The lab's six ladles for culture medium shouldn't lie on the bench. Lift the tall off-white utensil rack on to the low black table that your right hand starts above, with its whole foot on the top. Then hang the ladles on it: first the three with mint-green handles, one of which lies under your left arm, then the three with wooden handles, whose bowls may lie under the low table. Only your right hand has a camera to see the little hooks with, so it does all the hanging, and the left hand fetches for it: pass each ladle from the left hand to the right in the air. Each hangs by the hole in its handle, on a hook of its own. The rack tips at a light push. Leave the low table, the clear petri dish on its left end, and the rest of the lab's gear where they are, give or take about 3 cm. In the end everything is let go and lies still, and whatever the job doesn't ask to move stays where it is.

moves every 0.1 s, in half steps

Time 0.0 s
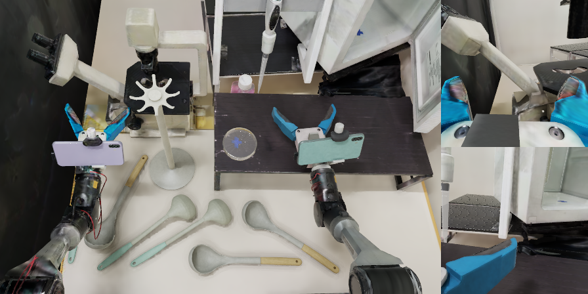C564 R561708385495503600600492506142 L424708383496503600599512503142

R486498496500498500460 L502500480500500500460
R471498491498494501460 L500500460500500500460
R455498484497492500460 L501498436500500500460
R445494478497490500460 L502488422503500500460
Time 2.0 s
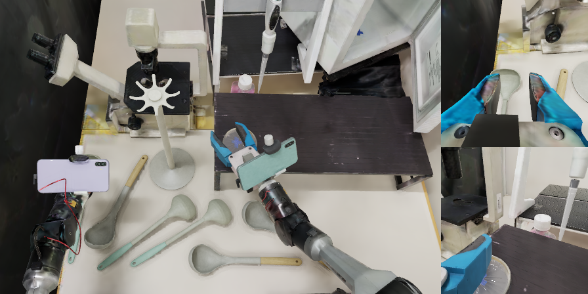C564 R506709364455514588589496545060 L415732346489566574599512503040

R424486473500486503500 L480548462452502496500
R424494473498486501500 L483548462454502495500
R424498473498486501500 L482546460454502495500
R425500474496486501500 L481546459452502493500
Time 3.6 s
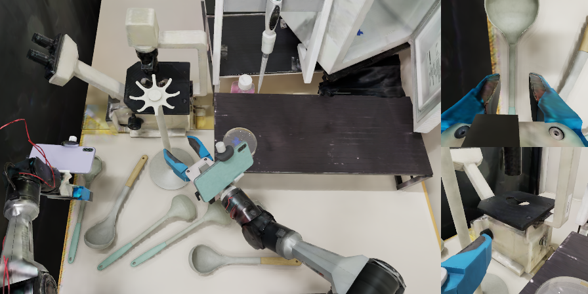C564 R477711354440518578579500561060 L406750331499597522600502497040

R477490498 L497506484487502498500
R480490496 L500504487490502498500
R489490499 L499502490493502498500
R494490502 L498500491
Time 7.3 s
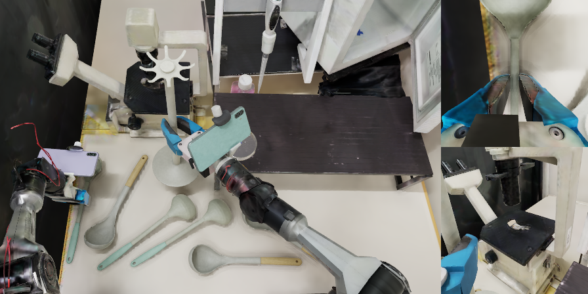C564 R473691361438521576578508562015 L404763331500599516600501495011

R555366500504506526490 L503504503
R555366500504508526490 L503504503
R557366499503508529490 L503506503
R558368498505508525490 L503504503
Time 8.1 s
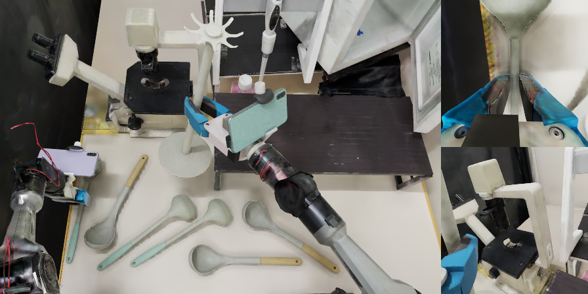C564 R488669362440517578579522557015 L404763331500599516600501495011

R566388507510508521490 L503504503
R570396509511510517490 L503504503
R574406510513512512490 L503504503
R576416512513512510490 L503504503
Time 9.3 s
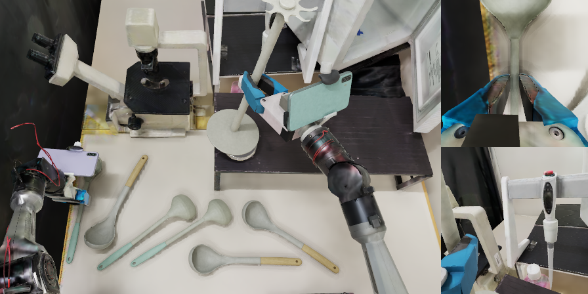C564 R520660373455517588589518542015 L404763331500599516600501495011

R580448511512514498490 L503504503
R580450511513514497490 L503506503
R577450511513514497490 L503506503
R574452510513514497490 L503504503
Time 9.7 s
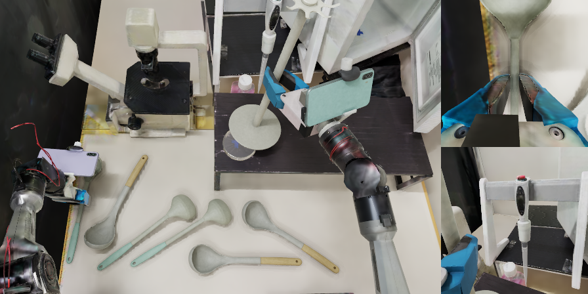C564 R533661376462518591592512537015 L404763331500599516600501495011

R573454512512514498490 L503504503
R573458512510514497490 L503504503
R571462513510514497490 L503504503
R571466516509514495490 L503504503
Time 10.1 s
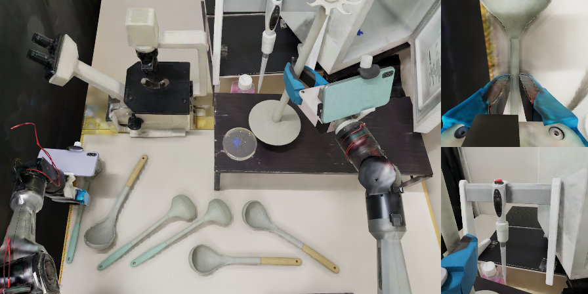C564 R545660379469519593595507530015 L404763331500599516600501495011

R570470517507514496490 L503506503
R568472516507514496490 L503506503
R564476514507512496490 L503504503
R561478514509512495490 L503504503
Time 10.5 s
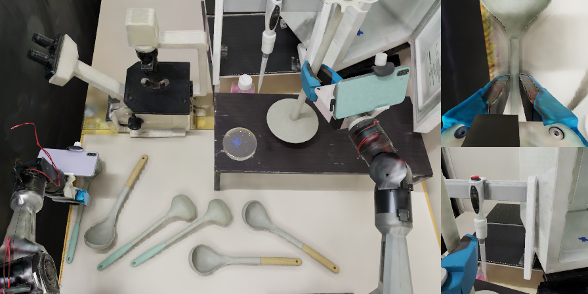C564 R555663382476521595597502524015 L404763331500599516600501495011

R553484510510510497490 L503506503
R543486508509508498490 L503504503
R531484505508506501490 L503504503
R520490502507504502490 L503504503
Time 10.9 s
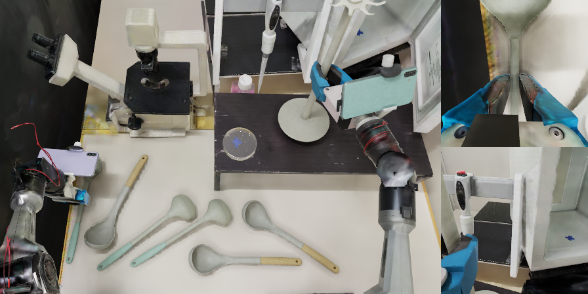C564 R561665384479520596598499522015 L404763331500599516600501495011

R510494499508504504490 L503504503
R507494499507504505490 L503506503
R509488498508504504490 L503504503
R509480498508504504490 L503504503
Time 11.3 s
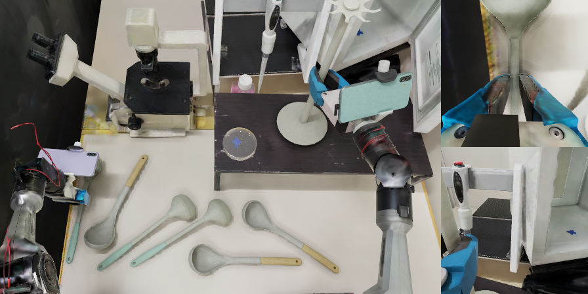C564 R561670384478521595598499522015 L404763331500599516600501495011

R509476498508504504490 L503504503
R509476498508504504490 L503504503
R507480496508504504490 L503506503
R509478495508504504490 L503506503
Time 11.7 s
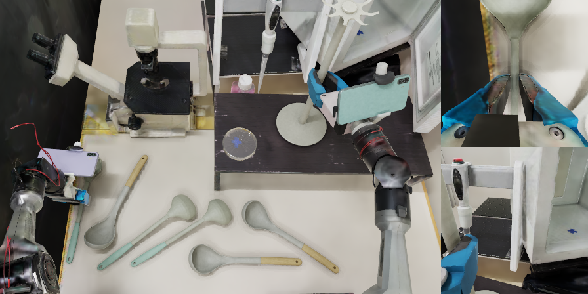C564 R561672384478521595597499522015 L404763331500599516600501495011

R509474495508504504490 L503504503
R507474496508504504490 L503504503
R506474495507504502490 L503504503
R508472494507504502490 L503504503
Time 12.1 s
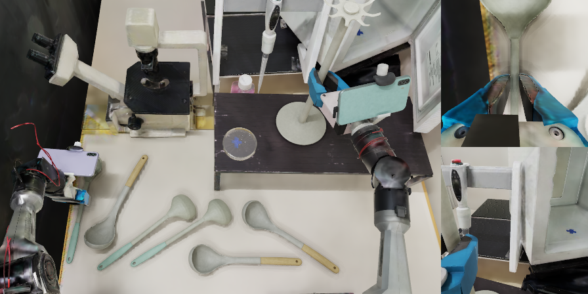C564 R562672385479520596598500521015 L404763331500599516600501495011

R505472493507502502490 L503506503
R505472493507502502490 L503504503
R505474493507502502490 L503504503
R503476495 L503504503
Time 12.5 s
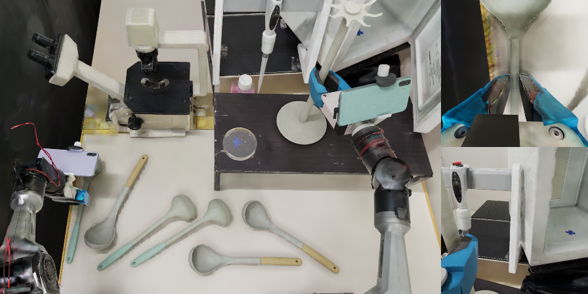C564 R562671384479519596598500521015 L404763331500599516600501495011

R503482497 L503504503
R502488499 L503506503
R500496500 L503504503
L503504503
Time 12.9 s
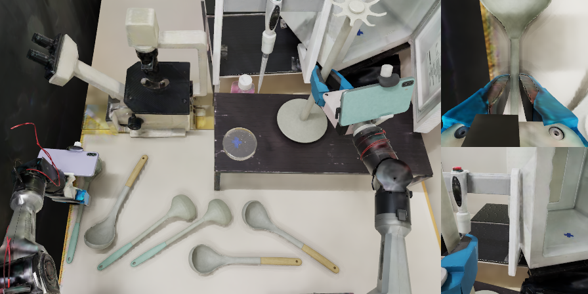C564 R562669384480517596598500520015 L404763331500599516600501495011

L503504503
R497506500 L503496503
R497516500 L503486503
R497524500497500500490 L503462503
R496530501 L503438503
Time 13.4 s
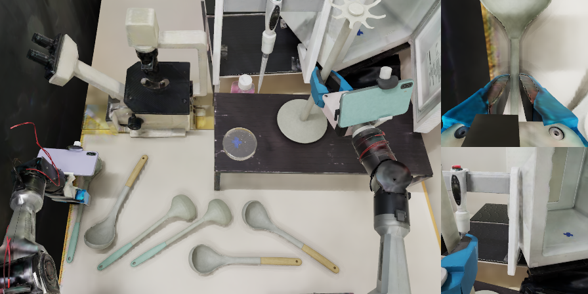C564 R563670384481517597598500520015 L404762332500599517600501496011

R494526500 L500414500504494499490
R494522500496498498490 L496400493507492499490
R494514500 L497398490510486499490
R493512501 L498400488513482500490
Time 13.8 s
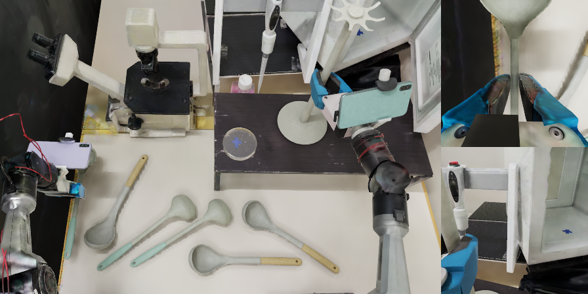C564 R563672384481517597598500519015 L405749332500598521600500501011

R492512499497496500540 L505406490515476496490
R492512499497496500540 L512412495518472493490
R496514480496496498536 L523422499518468487490
R499522462496496498517 L534432503517466483490
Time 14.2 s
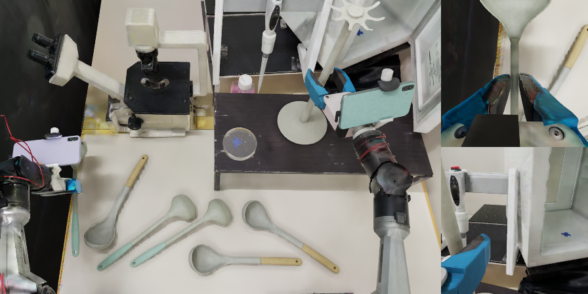C564 R564669382482515597598500519057 L407738332500595530599495516011

R505526438 L543442508513464478490
R508532423493496498500 L552450511509462474490
R494530431493498501471 L557454515508462469490
R481530443493498504471 L564456517507464468490
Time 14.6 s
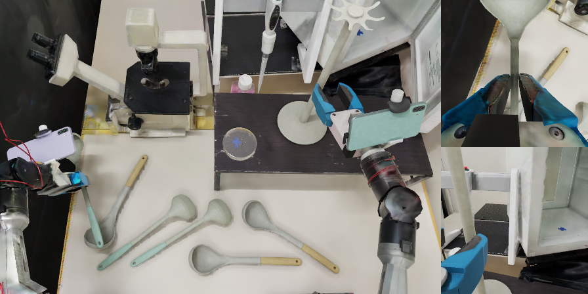C564 R565669371482515597598499519040 L414733335505594535591481537011

R467532458492498506484 L568458518506466466490
R459534467491498508500 L569458520503466466490
R457532477492500509500 L569458520501466465490
R456530482493502511500 L571458519500466463490
